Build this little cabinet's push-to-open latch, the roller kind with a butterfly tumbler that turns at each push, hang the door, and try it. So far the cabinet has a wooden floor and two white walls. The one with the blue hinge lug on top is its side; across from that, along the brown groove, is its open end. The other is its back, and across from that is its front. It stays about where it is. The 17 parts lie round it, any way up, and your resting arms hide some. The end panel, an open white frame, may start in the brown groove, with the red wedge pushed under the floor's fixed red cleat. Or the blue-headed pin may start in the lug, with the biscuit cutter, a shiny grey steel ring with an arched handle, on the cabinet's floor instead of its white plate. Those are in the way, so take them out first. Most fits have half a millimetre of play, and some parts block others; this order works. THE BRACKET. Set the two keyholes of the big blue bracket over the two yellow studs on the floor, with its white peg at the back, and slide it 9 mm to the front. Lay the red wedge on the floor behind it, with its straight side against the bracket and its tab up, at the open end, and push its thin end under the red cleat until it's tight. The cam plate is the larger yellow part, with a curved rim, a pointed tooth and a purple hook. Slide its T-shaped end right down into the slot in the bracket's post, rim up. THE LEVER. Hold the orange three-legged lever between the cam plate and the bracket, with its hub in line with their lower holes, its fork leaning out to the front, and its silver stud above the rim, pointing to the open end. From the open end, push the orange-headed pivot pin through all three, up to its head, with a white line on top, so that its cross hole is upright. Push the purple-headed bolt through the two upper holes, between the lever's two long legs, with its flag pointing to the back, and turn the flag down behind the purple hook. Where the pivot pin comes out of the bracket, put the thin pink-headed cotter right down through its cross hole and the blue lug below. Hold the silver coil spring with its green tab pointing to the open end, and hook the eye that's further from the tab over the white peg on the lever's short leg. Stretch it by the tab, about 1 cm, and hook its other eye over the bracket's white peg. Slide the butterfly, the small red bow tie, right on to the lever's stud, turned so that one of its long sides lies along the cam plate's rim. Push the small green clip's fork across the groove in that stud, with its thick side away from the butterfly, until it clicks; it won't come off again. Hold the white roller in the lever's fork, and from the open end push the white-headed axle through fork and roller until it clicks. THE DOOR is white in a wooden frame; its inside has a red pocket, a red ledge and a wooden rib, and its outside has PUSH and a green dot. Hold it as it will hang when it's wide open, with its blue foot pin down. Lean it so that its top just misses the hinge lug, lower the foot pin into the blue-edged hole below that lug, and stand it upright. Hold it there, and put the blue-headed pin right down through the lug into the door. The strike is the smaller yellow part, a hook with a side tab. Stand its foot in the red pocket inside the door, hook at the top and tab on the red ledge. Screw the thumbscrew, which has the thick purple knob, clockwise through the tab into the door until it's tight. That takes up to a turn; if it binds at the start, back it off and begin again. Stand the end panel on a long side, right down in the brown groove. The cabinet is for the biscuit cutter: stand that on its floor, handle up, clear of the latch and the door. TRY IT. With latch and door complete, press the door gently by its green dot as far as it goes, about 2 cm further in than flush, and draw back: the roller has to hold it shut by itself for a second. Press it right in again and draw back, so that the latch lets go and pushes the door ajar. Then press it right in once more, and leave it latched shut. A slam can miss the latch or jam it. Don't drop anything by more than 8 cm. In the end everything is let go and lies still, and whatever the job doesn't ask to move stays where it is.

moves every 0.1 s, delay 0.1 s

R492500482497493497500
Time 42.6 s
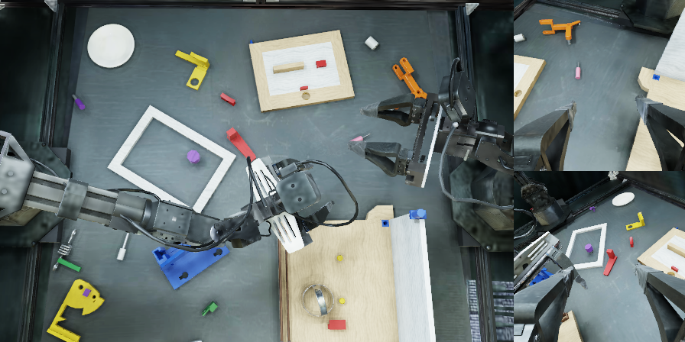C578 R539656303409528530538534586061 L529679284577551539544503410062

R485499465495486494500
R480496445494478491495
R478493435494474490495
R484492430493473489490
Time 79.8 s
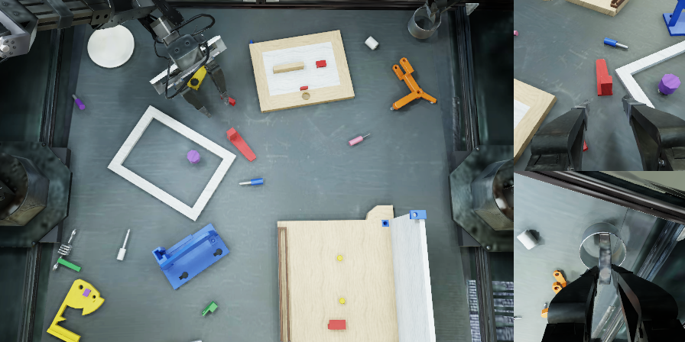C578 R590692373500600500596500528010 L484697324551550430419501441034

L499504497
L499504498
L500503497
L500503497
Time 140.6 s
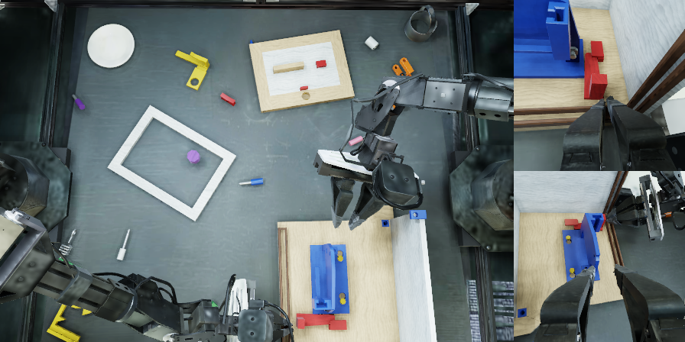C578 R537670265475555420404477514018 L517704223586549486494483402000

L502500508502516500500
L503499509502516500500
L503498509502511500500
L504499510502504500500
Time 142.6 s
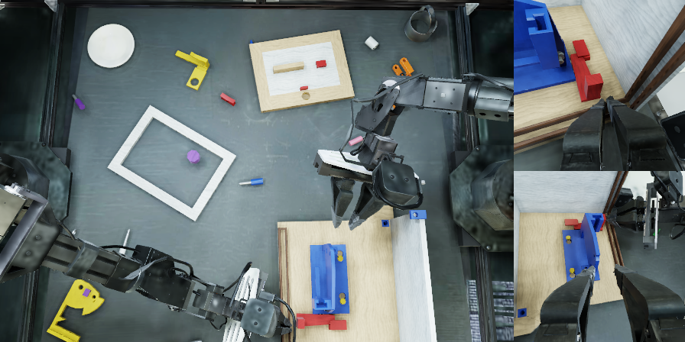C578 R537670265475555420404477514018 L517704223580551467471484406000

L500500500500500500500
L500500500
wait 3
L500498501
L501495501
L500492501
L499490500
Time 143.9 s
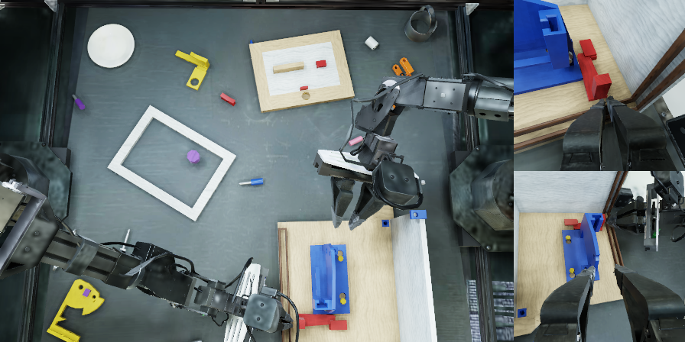C578 R537670265475555420404477514018 L518704225580552469473484405000

L507494500499500497500
L506496499
L507496497
L509497495
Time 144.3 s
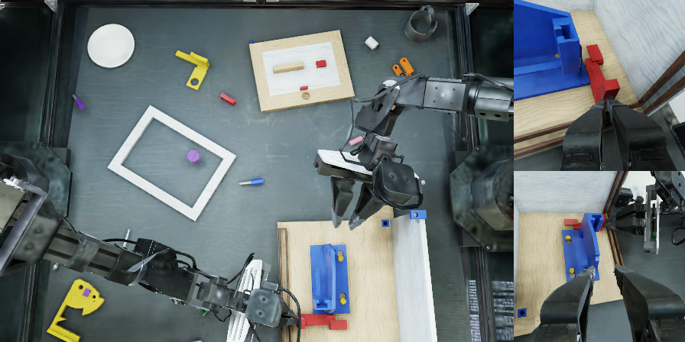C578 R537670265475555420404477514018 L519703227581550470474484405000

L509498494
L509498494
L509497493
L509496494
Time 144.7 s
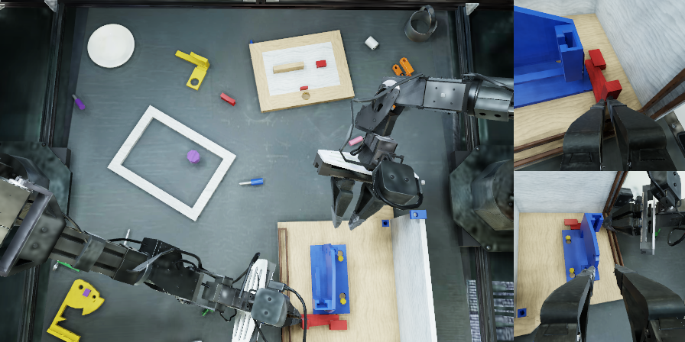C578 R537670265475555420404477514018 L522703227581550470474484405000

L509498495
L510497494
L509497494
L509498494
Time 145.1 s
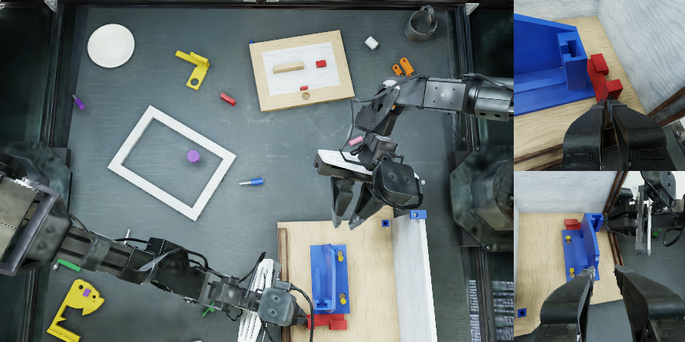C578 R537670265475555420404477514018 L524703227581550469474484405000

L511497494
L500500500500500500500
L500500500
hold
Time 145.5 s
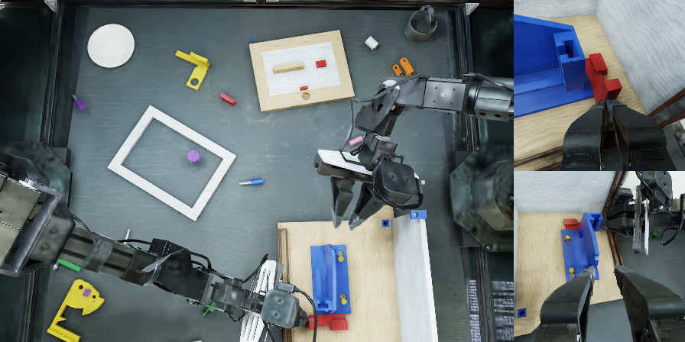C578 R537670265475555420404477514018 L524704227580551469474484405000

L501498498
L501499498
L485492498500500500514
L468487498500501500508
L451481493500503506508
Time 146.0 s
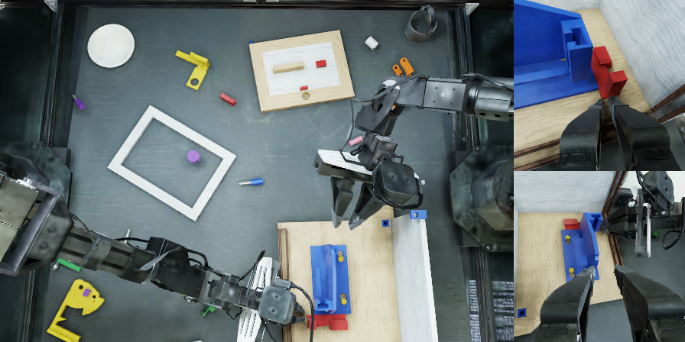C578 R537670265475555420404477514018 L522704229580552471476484404007

L440480486501506513500
L434482484501509517509
L432485487502510518507
L432488491503511517510
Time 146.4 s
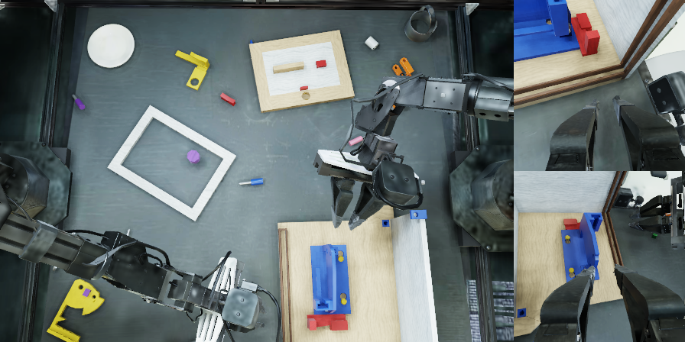C578 R537670265475555420404477514018 L502699227569564467473481406015

L432489493503511517507
L431492496503511517510
L431492497502511516507
L430496493502510517511
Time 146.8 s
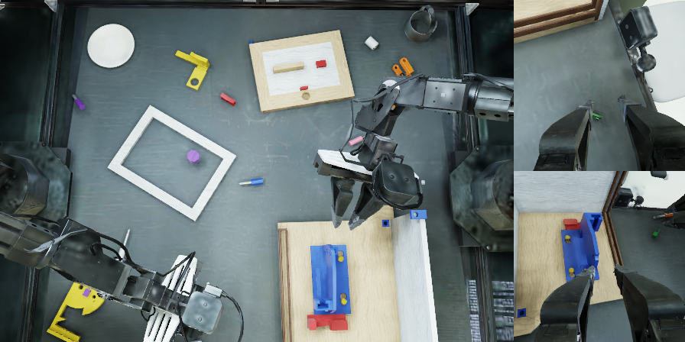C578 R537670265475555420404477514018 L479695228550578463468477408027

L431498488502511518508
L432502481504511519510
L433504476505511519507
L433507475509510519500
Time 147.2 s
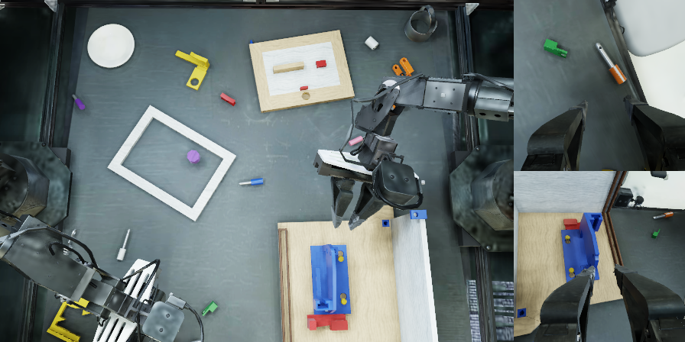C578 R537670265475555420404477514018 L457694225528588462464472411039

L433507475512510518500
L435504479517510515500
L435503485520509514500
L443501492521507510500
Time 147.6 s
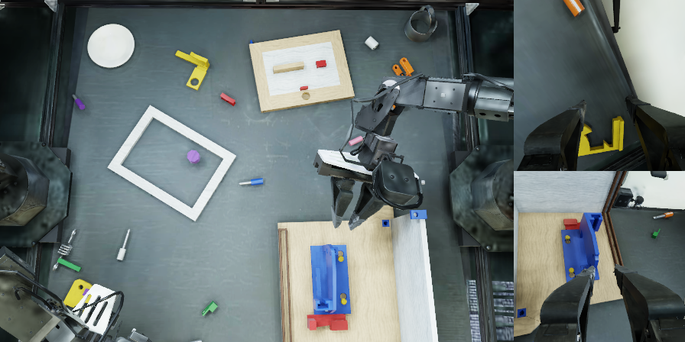C578 R537670265475555420404477514018 L430696218502597478462480410041

L453500497520506506500
L473499498513504502500
L488499497506503501500
L497501497
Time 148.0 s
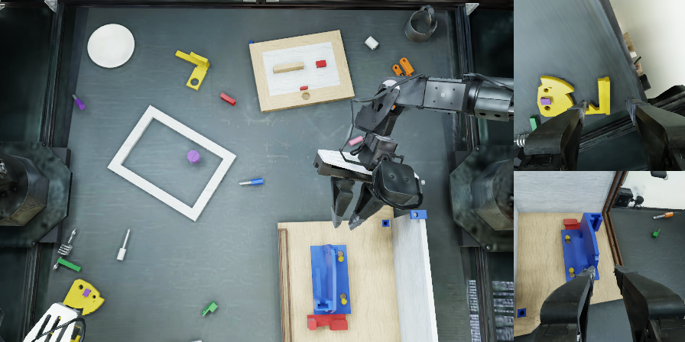C578 R537670265475555420404477514018 L419696218496600494460493409041

L499501496
L499501496
L499501497
L499500496
L499500496
L499500496
L499500496
L499500496
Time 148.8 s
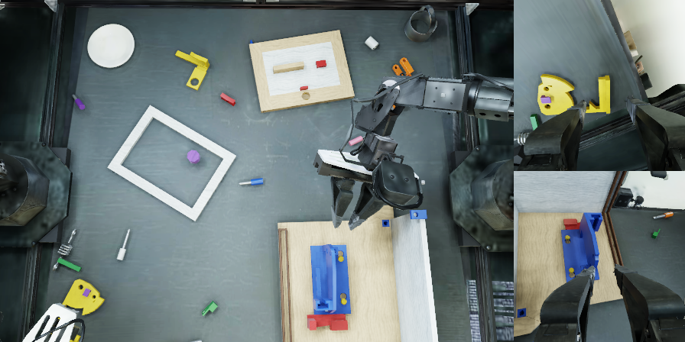C578 R537670265475555420404477514018 L419696218496600495460493409041

L499500497
L498501498
L498501497
L499500498
L499500498
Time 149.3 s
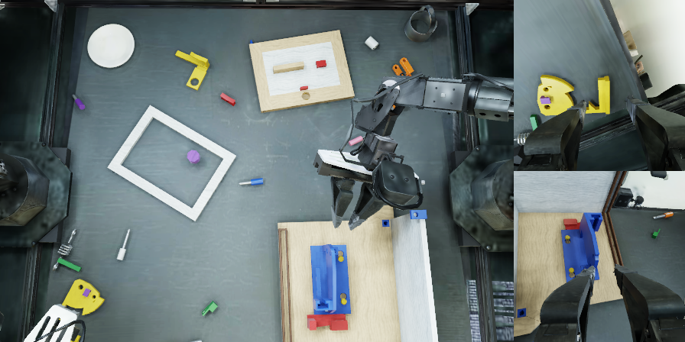C578 R537670265475555420404477514018 L419696218496600495460494409041

L499500498
L498501498
L499500497
L498500498
L499500498
L499500498
L498500498
L498500498
L498500498
L498510498
L499517498501502499500
L498518500
L497517502
L497517503
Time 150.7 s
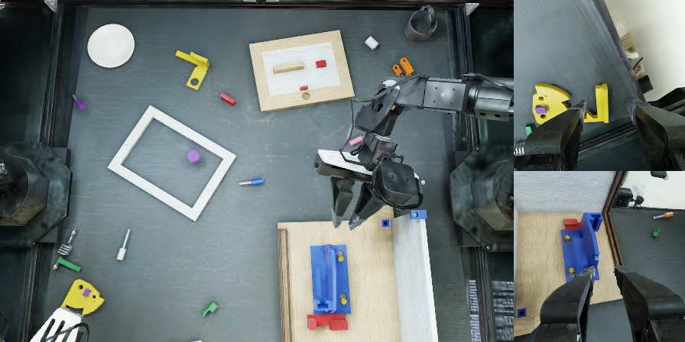C578 R537670265475555420404477514018 L420700216497600494459494409041

L496516503
L496512503
L496511503
L496512503
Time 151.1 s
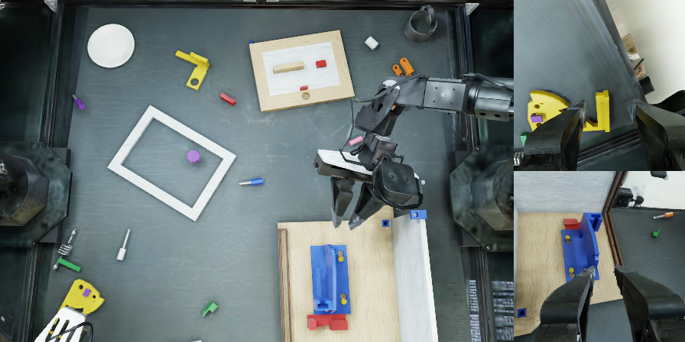C578 R537670265475555420404477514018 L420704216497600494459494409041

L496512503
L496512504
L496509503
L496507503
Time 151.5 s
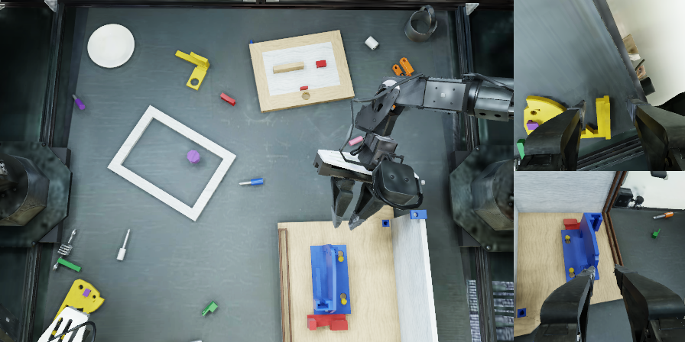C578 R537670265475555420404477514018 L420707216497600495459494409041

L496505503
L496504504
L496503504
L496503504
L496503504
L496503504
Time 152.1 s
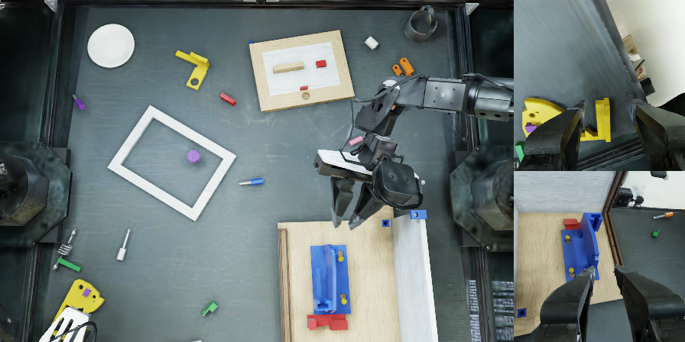C578 R537670265475555420404477514018 L420707216497600495459494409041

L497502503
L498501502
L499501501
hold
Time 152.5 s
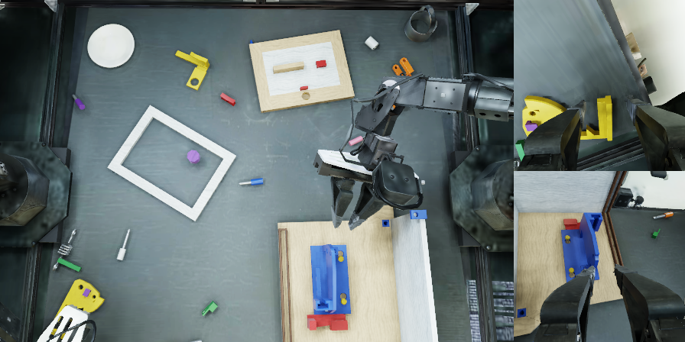C578 R537670265475555420404477514018 L419708217497600495458495409041

hold
L498503501
L498505501
L498507501501500501500
L498508502
L498505501501500501495
L499502500500500500495
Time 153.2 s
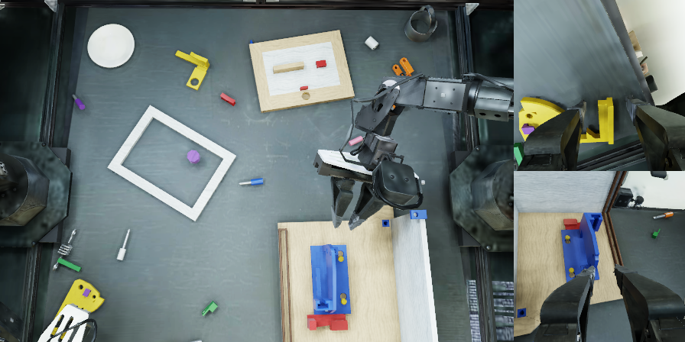C578 R537670265475555420404477514018 L418710217496600496458495409041

L500501500500500500490
L499501500500500500490
L499502500500500500490
L499501500500500500490
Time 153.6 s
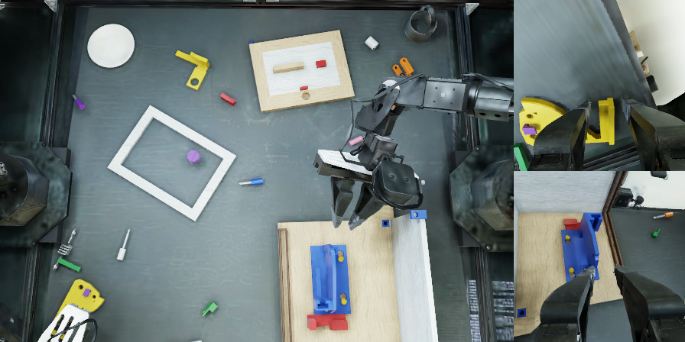C578 R537670265475555420404477514018 L418710217496600497458495409030

L499501500500500500490
L499502500500500501490
L499501500500500501490
L499501500500500500491
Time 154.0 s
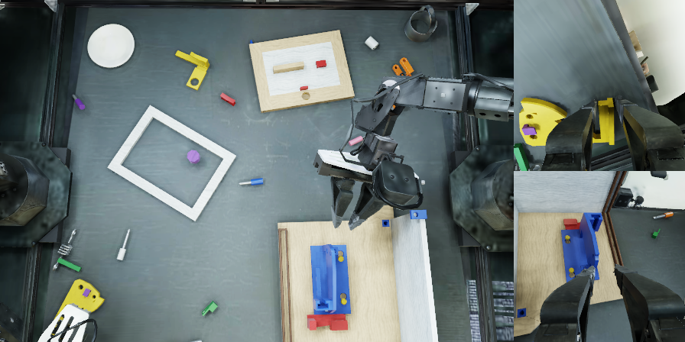C578 R537670265475555420404477514018 L418710217496600497458495409017

L499501500500500500493
L500501500500500500495
L500501499500500500495
L499501500500500500505
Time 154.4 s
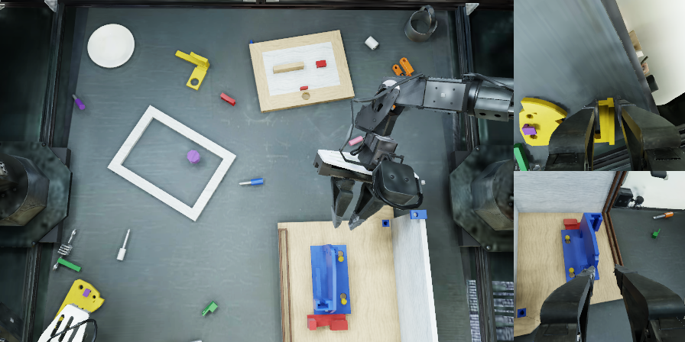C578 R537670265475555420404477514018 L418710217496600497458495409015

hold
hold
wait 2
L502483497497500501500
L504466495495501501500
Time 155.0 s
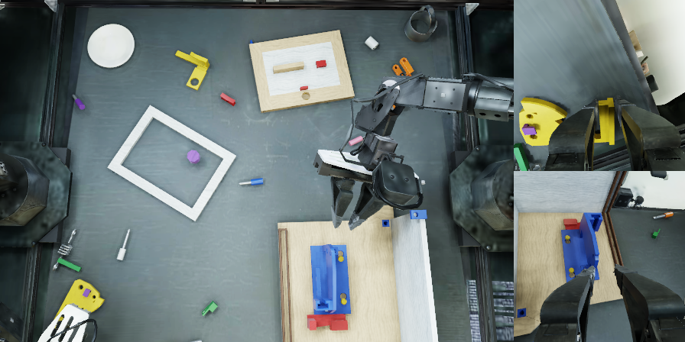C578 R537670265475555420404477514018 L418710217496600497458495409015

L523456485480501499500
L544455474466501496500
L561458478464497490500
L565461488468493486500
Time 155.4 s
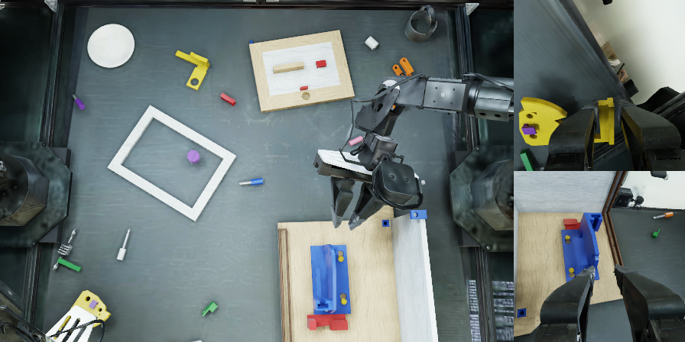C578 R537670265475555420404477514018 L426698212496596472453474416015

L564462498474492482500
L564463506478490481500
L563464516483489479500
L563463523486487478500
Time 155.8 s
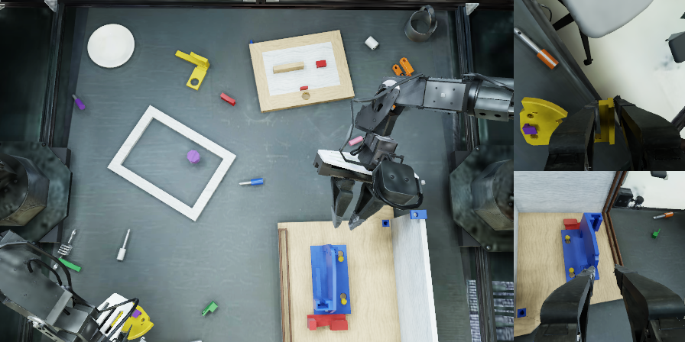C578 R537670265475555420404477514018 L450685212521580444450459424015

L562467530491485478500
L561471533495484478500
L564478532499482479500
L567483530502480479500
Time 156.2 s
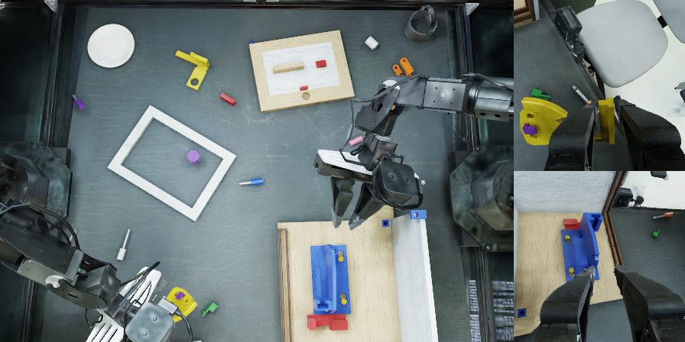C578 R537670265475555420404477514018 L470677222550567445454467418015

L570489525505479480500
L574490521506478479500
L574489520507477477500
L574486520508476474500
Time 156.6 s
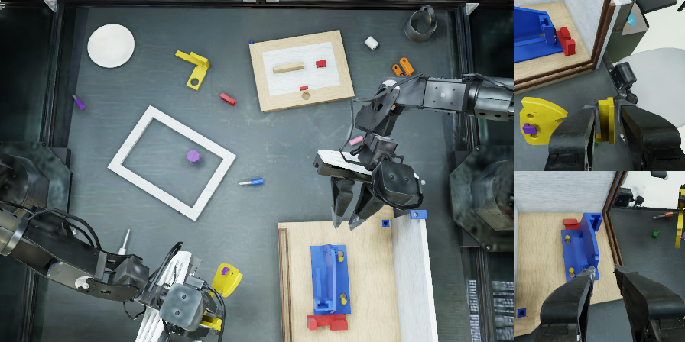C578 R537670265475555420404477514018 L491677229573557463469480407015

L571478517508477468500
L569472514507478463500
L560468505508482458500
L551467497509486455500
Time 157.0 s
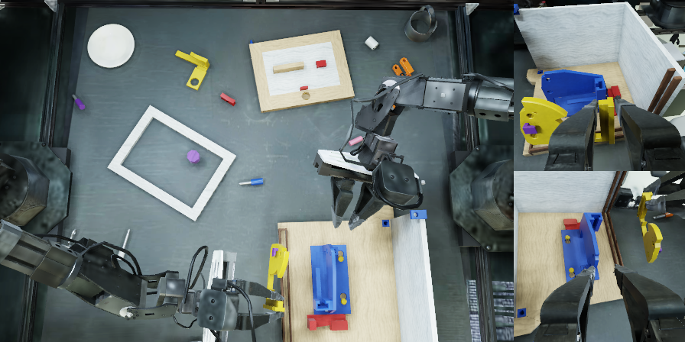C578 R537670265475555420404477514018 L515673236596528492492498400015

L538478491513494461500
L530490490516499469500
L518493494511500482500
L510490500505499490500
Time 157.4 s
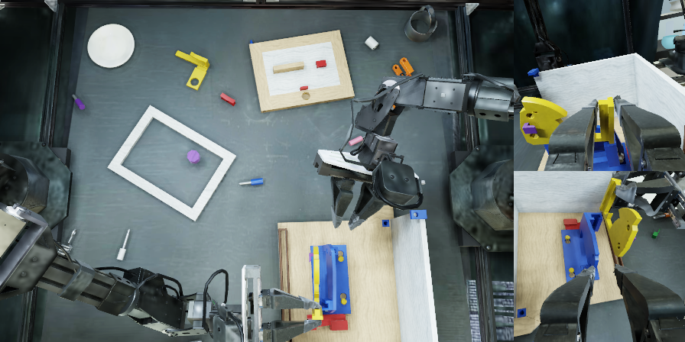C578 R537670265475555420404477514018 L527671233599489500501515401015

L506488503501499495500
L504488503500500496500
L504487503500499497500
L504488503499499497500
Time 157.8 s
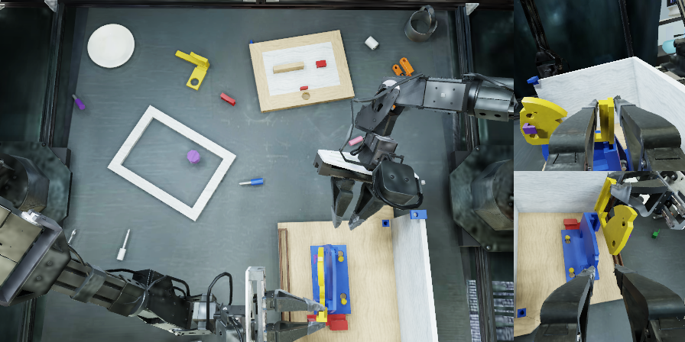C578 R537670265475555420404477514018 L528671232599485499502518402015

L504488504499499497500
L504489503
L504488504499499497500
L504488503
L504488503
L504488503
L504487503499499497500
L504489504
L503489504
L502490503
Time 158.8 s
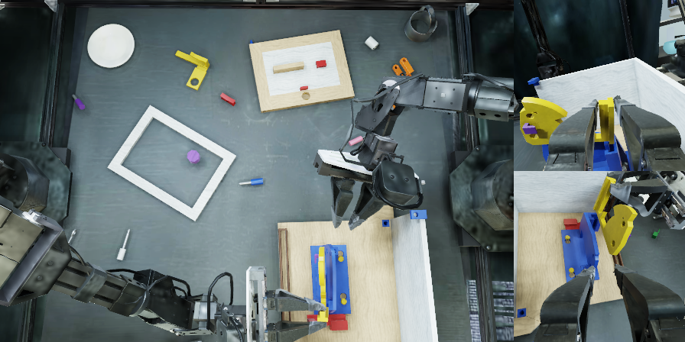C578 R537670265475555420404477514018 L529671232599484499502518402015

L502490503
L503489503
L503489503
L502490502
L502490502
L503490503
L502490503
L502490503
L502490503
L503493503
L503495502499499499500
L502500503
L502503503500499500500
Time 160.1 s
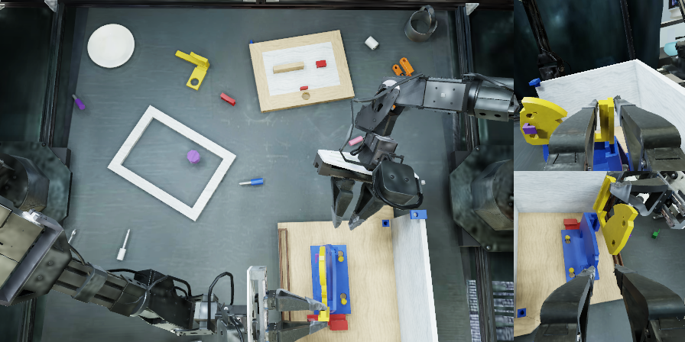C578 R537670265475555420404477514018 L529670232599484500503518402015

L502501502
L502500502
L502497503
L502497503
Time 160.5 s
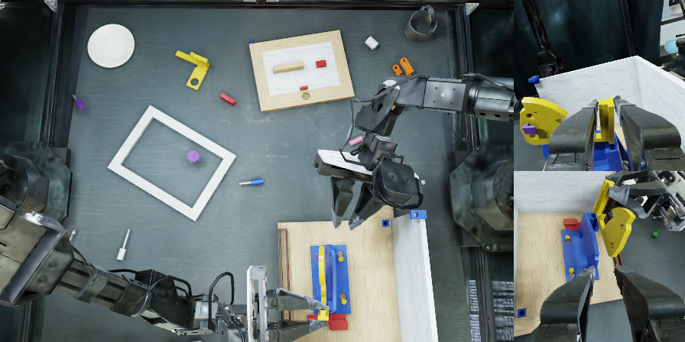C578 R537670265475555420404477514018 L529672232599484500503518402015

L502497502
L502497502
L502497502
L502498502
L502498502
L501498503
L501497503
L501498502
L501497502
L501498502
L501498502
L501498502
L501497502
L501498502
L501497501
L500497500
L501497501
L500498501
L500498501
L500498501
L501498501
L501499501
L501501501
L500504501
L501505501
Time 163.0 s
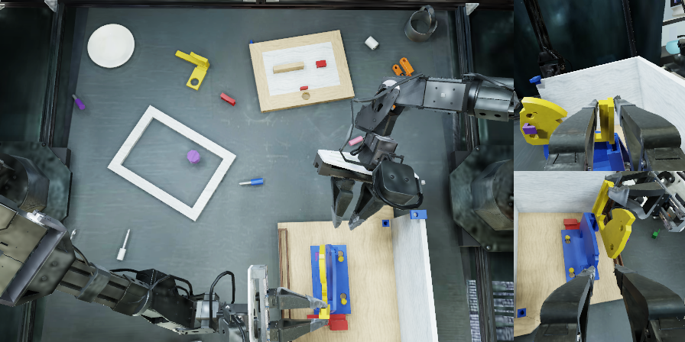C578 R537670265475555420404477514018 L529672233599484501504518402015

L501505501
L501505501
L501504501
L501505500
